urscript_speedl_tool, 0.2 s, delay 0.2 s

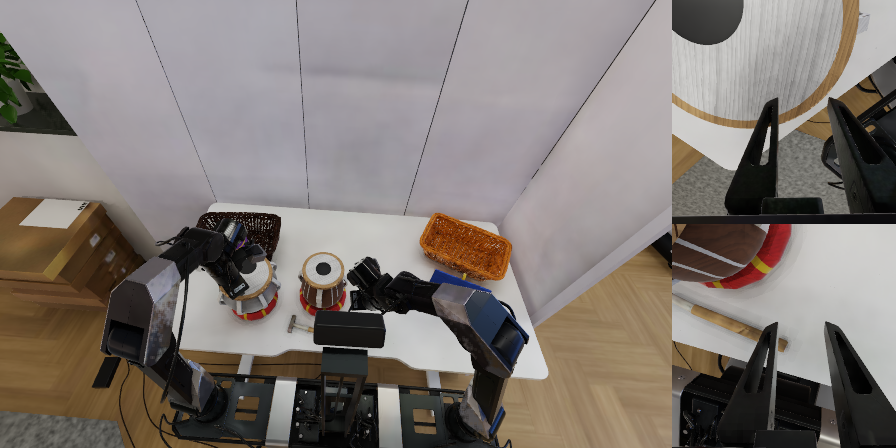R 94 782 383, -20 90 39, 98 15 15, 31. L -247 728 391, 5 99 14, 66 8 -75, 33. Camera 928, 2 76 65, 100 -2 0

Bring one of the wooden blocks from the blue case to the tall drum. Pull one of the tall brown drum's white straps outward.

speedl(in_tool([0.045, 0.238, 0.025, -0.28, -0.14, 0.48]), a=5) # right
rq_move(181) # right
speedl(in_tool([0.142, 0.167, 0.032, 0.27, 0.11, -0.54]), a=5) # left
rq_move(167) # left
